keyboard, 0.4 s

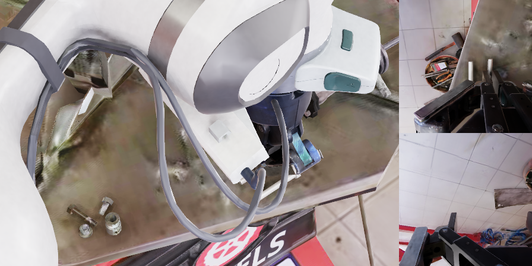R 596 909 27, 25 87 42, -85 -1 52, 88. L 65 793 537, -1 100 2, -59 -2 81, 8. Camera 810, 0 81 59, 100 -1 0

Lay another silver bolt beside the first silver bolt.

L> x8
